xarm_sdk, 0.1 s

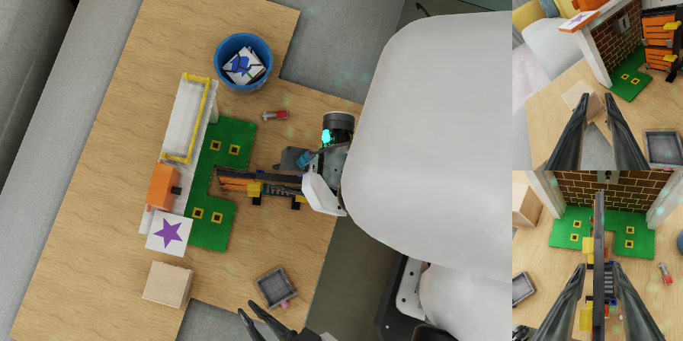R 218 -13 162, 73 18 -66, 24 -97 0, 25. L 192 174 160, 86 -48 -18, -51 -78 -35, 16. Camera 202 130 955, 6 -17 -98, -94 -34 0
right.set_servo_cartesian([218.0, -12.7, 162.5, -179.9, -48.5, 13.7])
right.set_gripper_position(517)
left.set_servo_cartesian([192.3, 174.3, 160.2, -116.6, -66.6, -94.6])
left.set_gripper_position(327)

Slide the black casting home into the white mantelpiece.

right.set_servo_cartesian([215.4, -23.1, 169.3, -179.2, -48.6, 17.1])
right.set_gripper_position(534)
left.set_servo_cartesian([200.0, 172.1, 161.7, -110.5, -62.4, -101.0])
left.set_gripper_position(351)
